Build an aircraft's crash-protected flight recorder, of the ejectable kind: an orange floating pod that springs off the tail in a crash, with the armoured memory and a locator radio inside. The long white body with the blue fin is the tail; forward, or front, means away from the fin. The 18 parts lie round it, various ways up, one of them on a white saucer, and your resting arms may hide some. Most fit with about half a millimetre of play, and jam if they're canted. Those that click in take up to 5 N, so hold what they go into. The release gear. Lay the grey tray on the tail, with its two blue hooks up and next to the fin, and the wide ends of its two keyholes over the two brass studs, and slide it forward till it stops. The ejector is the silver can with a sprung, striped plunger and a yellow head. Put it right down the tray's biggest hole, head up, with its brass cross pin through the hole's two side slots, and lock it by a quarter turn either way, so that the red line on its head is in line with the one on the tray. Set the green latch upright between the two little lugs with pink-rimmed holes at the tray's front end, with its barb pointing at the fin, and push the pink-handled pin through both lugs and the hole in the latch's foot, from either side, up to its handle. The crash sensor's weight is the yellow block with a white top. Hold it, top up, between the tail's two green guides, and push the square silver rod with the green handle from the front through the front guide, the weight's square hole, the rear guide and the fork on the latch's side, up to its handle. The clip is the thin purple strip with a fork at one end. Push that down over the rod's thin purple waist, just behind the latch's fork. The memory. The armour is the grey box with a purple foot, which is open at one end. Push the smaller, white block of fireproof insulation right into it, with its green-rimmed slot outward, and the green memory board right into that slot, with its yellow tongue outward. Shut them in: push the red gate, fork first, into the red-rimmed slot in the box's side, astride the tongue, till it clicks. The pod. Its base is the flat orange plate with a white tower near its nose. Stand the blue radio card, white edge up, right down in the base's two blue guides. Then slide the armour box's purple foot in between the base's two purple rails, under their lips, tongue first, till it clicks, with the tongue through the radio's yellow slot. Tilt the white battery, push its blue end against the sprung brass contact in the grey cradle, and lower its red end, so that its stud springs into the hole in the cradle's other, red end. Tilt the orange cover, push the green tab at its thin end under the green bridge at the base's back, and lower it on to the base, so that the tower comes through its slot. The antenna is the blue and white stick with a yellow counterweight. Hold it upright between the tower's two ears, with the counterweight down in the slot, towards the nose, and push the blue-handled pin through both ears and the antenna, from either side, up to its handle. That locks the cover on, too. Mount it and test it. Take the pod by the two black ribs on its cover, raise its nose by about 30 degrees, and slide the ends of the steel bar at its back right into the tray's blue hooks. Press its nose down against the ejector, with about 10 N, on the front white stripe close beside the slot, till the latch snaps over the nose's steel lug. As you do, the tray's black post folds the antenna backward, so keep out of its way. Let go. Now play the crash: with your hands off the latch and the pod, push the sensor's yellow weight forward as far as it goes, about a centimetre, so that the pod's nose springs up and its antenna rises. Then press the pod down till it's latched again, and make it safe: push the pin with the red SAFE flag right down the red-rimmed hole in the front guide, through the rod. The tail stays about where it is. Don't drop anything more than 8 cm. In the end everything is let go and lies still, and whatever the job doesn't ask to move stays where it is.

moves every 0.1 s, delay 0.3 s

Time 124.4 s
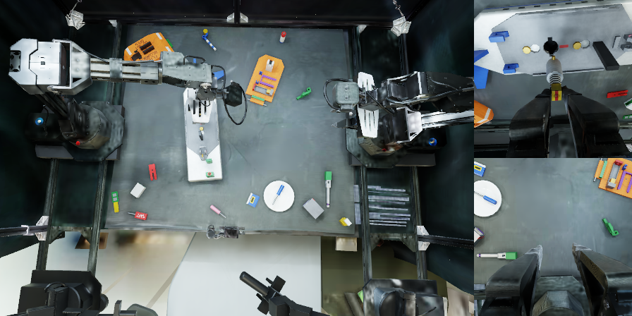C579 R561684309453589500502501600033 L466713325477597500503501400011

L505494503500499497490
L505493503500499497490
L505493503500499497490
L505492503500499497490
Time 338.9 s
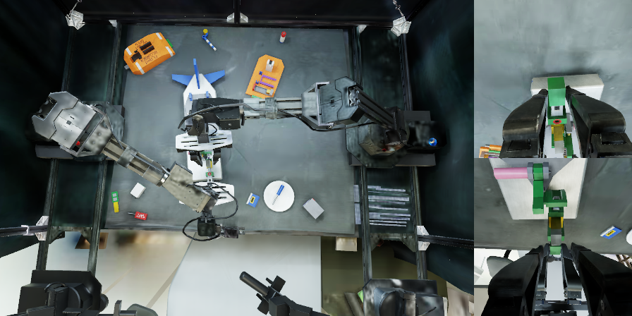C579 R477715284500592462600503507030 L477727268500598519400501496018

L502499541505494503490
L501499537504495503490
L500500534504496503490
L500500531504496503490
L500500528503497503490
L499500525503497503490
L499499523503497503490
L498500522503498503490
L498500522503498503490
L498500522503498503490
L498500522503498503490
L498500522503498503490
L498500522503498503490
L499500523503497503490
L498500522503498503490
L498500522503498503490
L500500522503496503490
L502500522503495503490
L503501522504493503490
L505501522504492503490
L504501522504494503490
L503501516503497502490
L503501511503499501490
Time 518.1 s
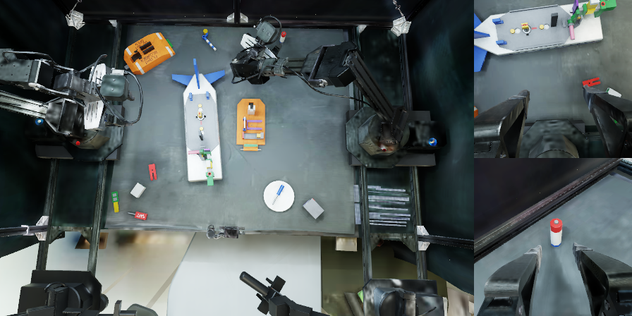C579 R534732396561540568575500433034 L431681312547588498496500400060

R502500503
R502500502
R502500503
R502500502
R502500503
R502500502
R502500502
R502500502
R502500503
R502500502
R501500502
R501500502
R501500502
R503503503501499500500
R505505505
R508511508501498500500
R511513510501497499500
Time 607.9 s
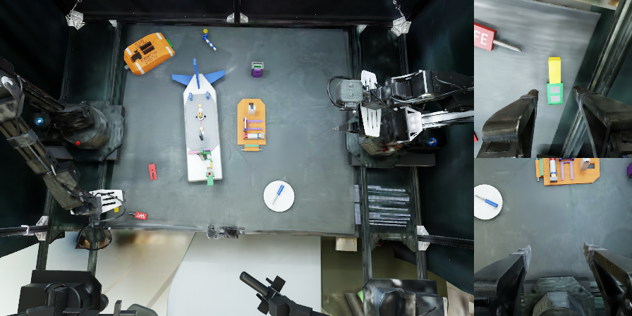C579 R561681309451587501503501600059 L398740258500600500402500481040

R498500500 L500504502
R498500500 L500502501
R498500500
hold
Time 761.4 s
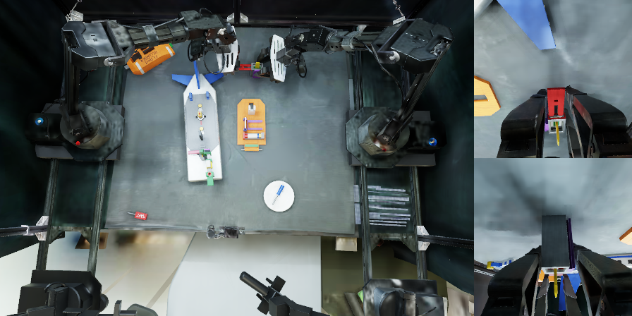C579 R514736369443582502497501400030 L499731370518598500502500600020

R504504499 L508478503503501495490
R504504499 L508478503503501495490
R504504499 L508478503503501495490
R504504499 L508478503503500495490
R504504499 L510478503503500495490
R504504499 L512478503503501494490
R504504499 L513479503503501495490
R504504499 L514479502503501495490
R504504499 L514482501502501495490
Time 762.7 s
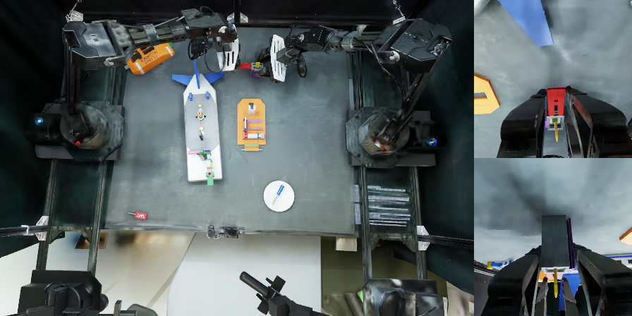C579 R514736369443582502497501400030 L499730370518598500502499600020

R502503498 L525480497502502493490
R500504497 L527478495502502493490
R499504496 L528478493502503493490
R498503495 L530478492502503492490
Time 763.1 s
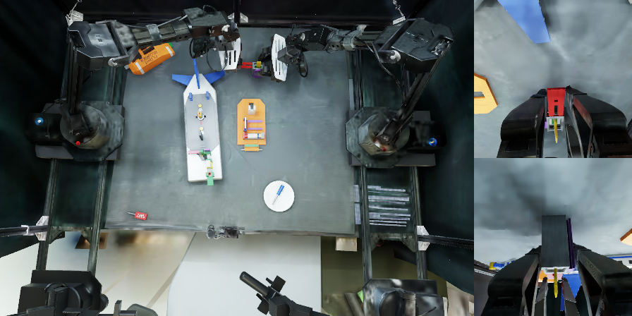C579 R515736370443582502496500400030 L500730371516599500502500600020

R497504494 L528478491502503491490
R496504493 L529477490502503491490
R495504492 L531475489502503491490
R495504492 L532474488503503490490
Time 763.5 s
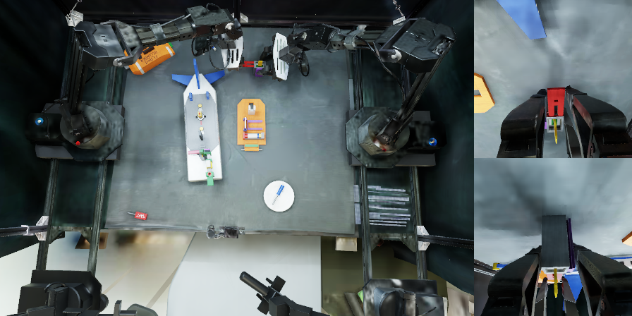C579 R517736371443582503495501400030 L502730372514599500502500600020

R495504491 L500500500500500500490
R494504491 L500500500
R494504491 L503496499
R495504491 L504490500
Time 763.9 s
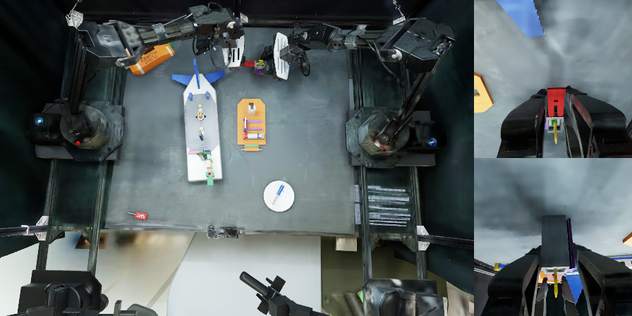C579 R517736371443582503495501400030 L502730373513599499502500600020

R495504491 L505488501502500497490
R495504491 L505488501502500497490
R495504491 L504488500
R495504491 L504489500
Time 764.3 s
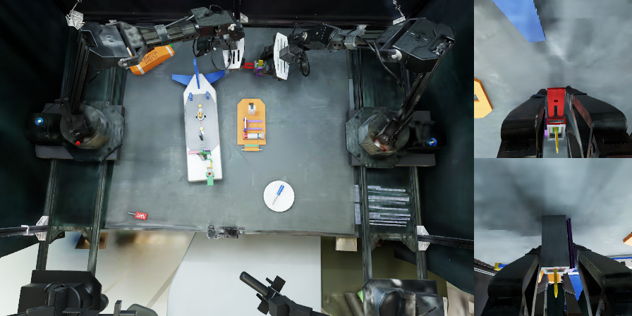C579 R517736371443582504495501400030 L502732373512599498502501600020

R495504491 L504489500
R495504491 L504489500
R495504491 L504489500
R495504491 L504489500
R495504491 L504488500
R495504491 L504489499
R495504491 L503491500
R495504491 L503492499
R495504491 L503492499
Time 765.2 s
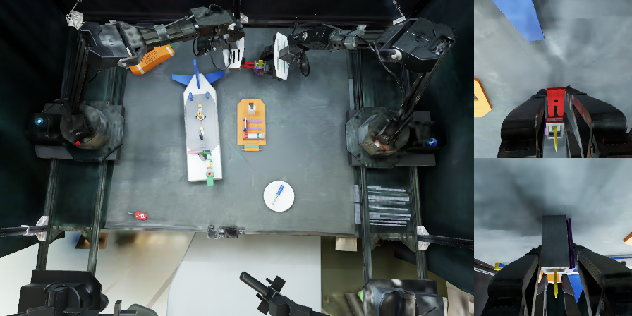C579 R517736371443582504494501400030 L502732373512599499502501600020

R495504491 L503492499
R495504491 L503493499
R495504491 L503492499
R495504491 L503493499
R495504491 L503495499
R495504491 L502497500
R495504491 L502497499
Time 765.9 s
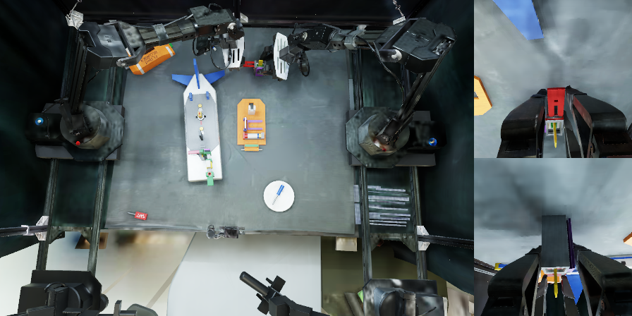C579 R517736371443582504494501400030 L502731373513599500502500600020

R495504491 L502497499
R495504491 L502497499
R495504491 L502497499
R495504491 L502497499
R495504491 L502497499
R495504491 L503498497500500498490
R495504491 L506498495500500497490
R495504491 L507498493500500496490
R495504491 L507498492500500496490
R495504491 L506498491500501497490
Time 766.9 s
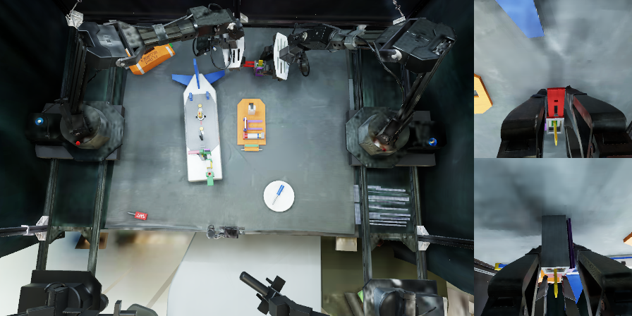C579 R517736371443582504494501400030 L503730373514599500502500600020

R495504491 L509497491
R495504491 L510498492
R495504491 L513497491
R495504492 L515498492
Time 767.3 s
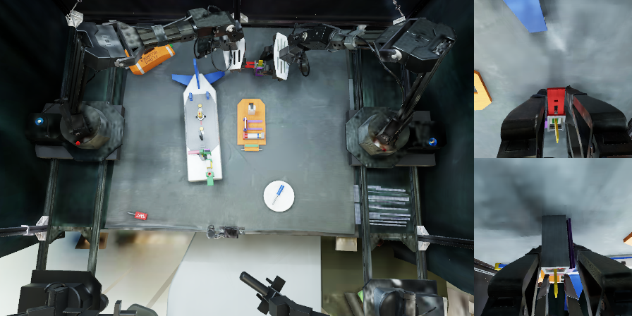C579 R517736371443582504494501400030 L504731372517599500501500600020

R496504492 L518497492500502498490
R496504492 L519497492500502497490
R496504493 L518497491500502497490
R496504492 L517496489500503497490
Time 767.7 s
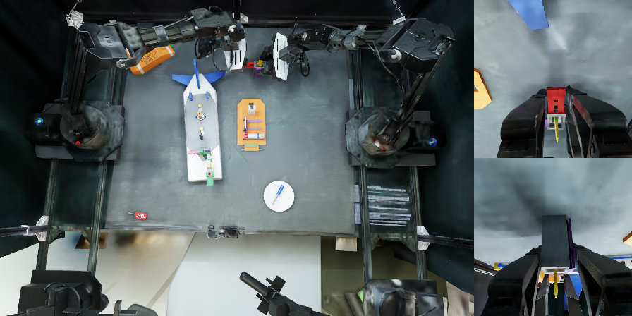C579 R517736371443582503495501400030 L505731372516599500500500600020

R496504493 L517496488500503497490
R496504493 L518496487500503496490
R496504493 L517495487500503496490
R496504493 L517495487500503497490
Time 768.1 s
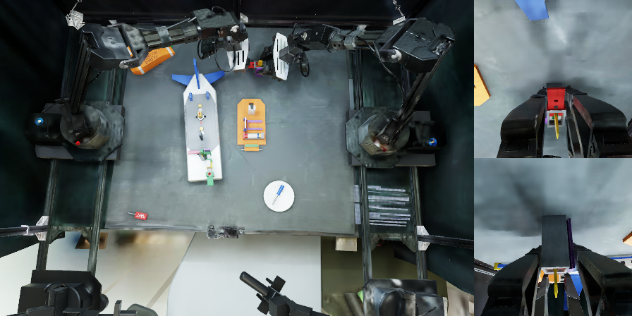C579 R517736371443582503495501400030 L507731372517599500500500600020

R496504493 L514496489500503497490
R496504493 L512497490500502498490
R496504493 L509497492
R496504493 L507497494500502499490
R496504493 L506497494
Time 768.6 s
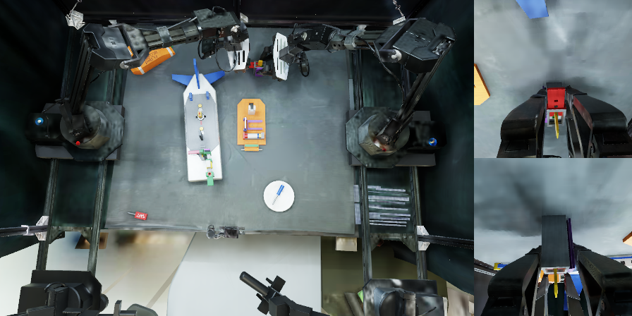C579 R517736371443582503495501400030 L507731372517599500501500600020

R496504493 L507497495
R496504493 L507497494
R496504493 L507497494
R496504493 L507497494
R496504493 L507497495
R496504493 L507497495
R496504493 L507497495
R496504493 L507497495
R496504493 L509498496
R496504493 L511497498501501500490
R496504493 L514497497
R496504493 L517497496501501498490
R496504493 L519498493501501496490
R496505492 L521497492501501495490
R495505491500498498490 L523497489501502494490
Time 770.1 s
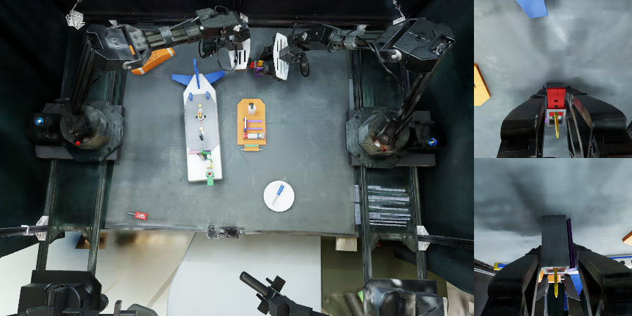C579 R517736371443582503495500400030 L507731372514599500501500600020

R494505490500497498490 L525497487501502494490
R494505490500497499490 L523496487500502494490
R493504490500497499490 L522496486500502494490
R492505489499497499490 L500500500500500500490
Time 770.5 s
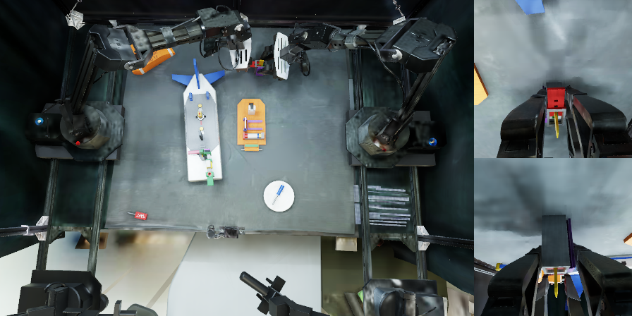C579 R517736372443582504494500400030 L508731372514599501501499600020

R492505489500497499490
R492504489500497500490 L502499499
R492504489499497500490 L502499499
R492505489499497499490 L505499496501500498490
R493505489499497499490 L508499493501499497490
R492504489 L510498491501498496490
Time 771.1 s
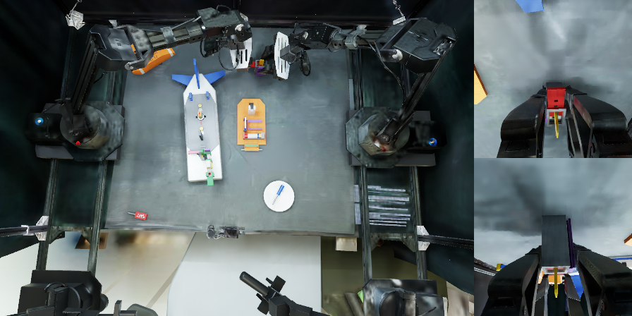C579 R518736372444583504494501400030 L508731373514599501501499600020

R492504490 L513498488502498495490
R492504490 L513498489501500495490
R492504490 L513498490501502495490
R492503490 L513498490501502495490
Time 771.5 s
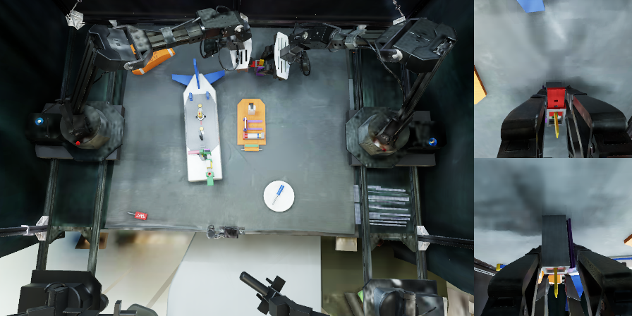C579 R518736372444583504494501400030 L508731373515599502500498600020

R492503490 L513498490500503494490
R492504490 L513498490500503495490
R492504490 L513498490499503497490
R492504490 L511498490499503499490
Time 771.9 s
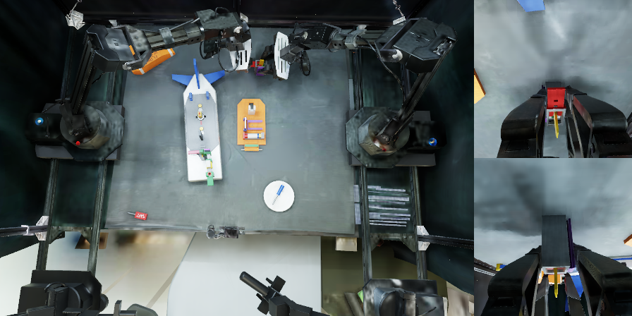C579 R518736372444583504494501400030 L509731373517599503500497600020

R492504490 L512497490499504499490
R492504490 L512497491500503499490
R492504490 L511497490500502500490
R493504490 L512497490500501500490
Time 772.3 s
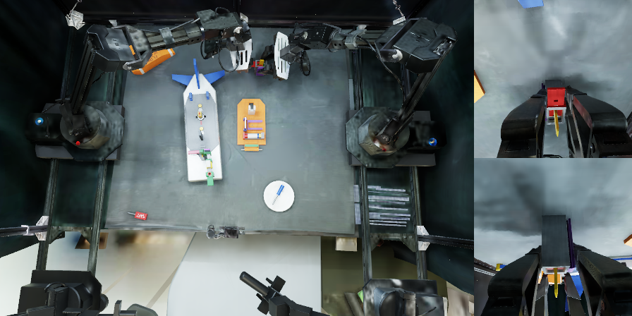C579 R518736372444583504494501400030 L509731373517598503501497600020

R492503490 L512497490500500500490
R492504490 L512498489500500498490
R492504490 L513498489500500495490
R492504490 L513498490500499494490
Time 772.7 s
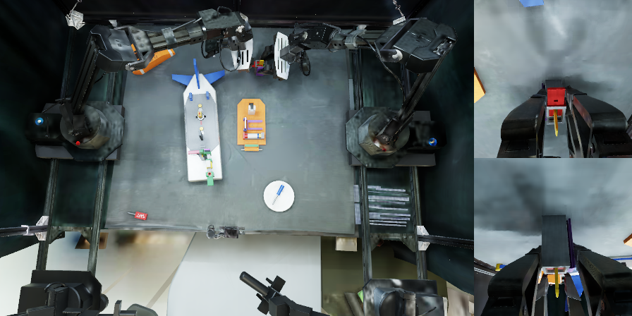C579 R518736372444583504494501400030 L510731373515599502501498600020

R492504490 L513499490501499493490
R492504490 L513498490500500495490
R492504490 L513497490500502498490
R492504490 L513497491499504500490
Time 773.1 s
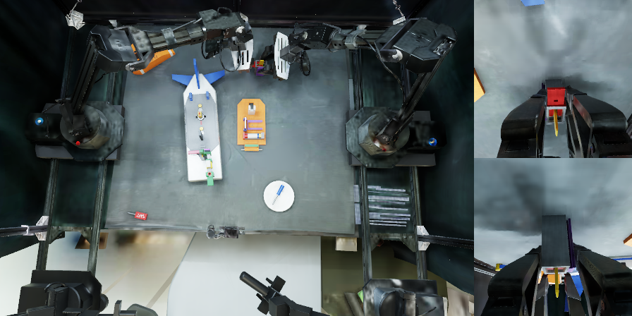C579 R518736372444583504495501400030 L510731373516599503500497600020

R493504490 L514497491500505501490
R492504490 L513498493500502499490
R492504490 L510499495500500497490
R492504490 L513499493500500496490
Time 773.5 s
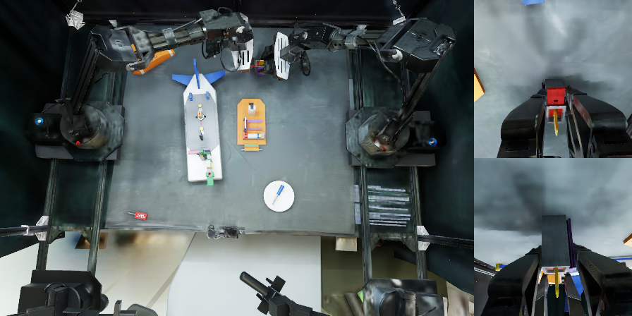C579 R518736372444583504495501400030 L510731373515599502501498600020

R492504490 L516498490500501495490
R492504490 L519497488501501495490
R492504490 L521496486501502494490
R492504490 L520497486500502495490
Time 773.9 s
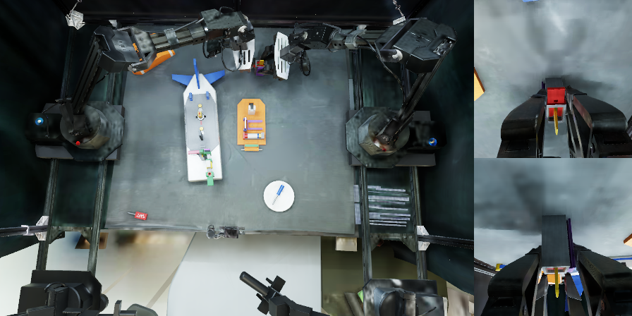C579 R518736372444583504494501400030 L511731373515599502501498600020

R492504490 L520497487500502495490
R492504490 L516498489500501496490
R492504490 L513497490500501497490
R492504490 L510499492
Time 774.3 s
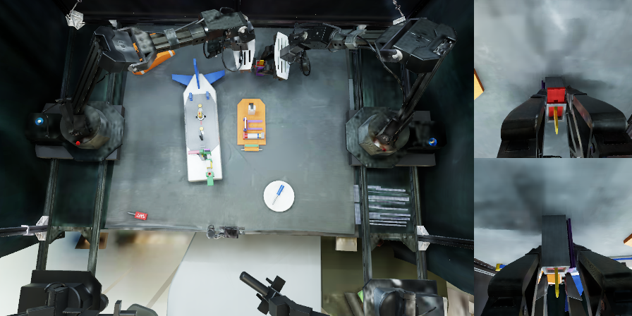C579 R518736372444583504494501400030 L511731373515599502501497600020

R493504490 L507499494500500498490
R492504490 L505500495
R492504490 L503500498500499499490
R492504490 L502500498
R492504490 L502500498
R492504490 L502500498
R493504490 L502500498
R492504490 L502500498
R492504490 L502500498
R492504490 L502500498
R493504490 L502500498
R492504490 L502500498
R491503489 L505499496500500499490
R489503487 L507499494500501498490
R489503486 L509498494
R489504486 L509498494
R489503486 L509499493
R490503487 L509499494
R490503487499497500490 L509499494
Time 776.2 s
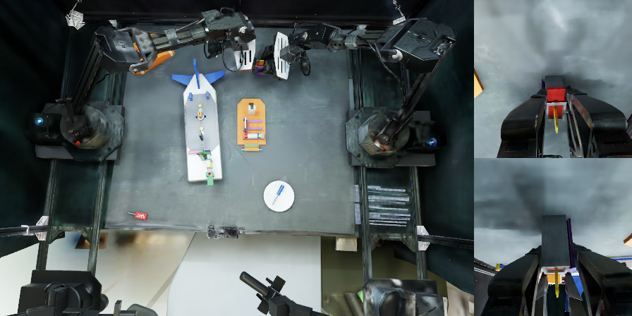C579 R518736372444583504494501400030 L512731373516599503501497600020

R491504487499497500490 L507499496
R492505489499497500490 L504500497
R493505490 L503500499500500499490
R493504490 L503499499
R493504490 L502500499
R494504490 L502499499
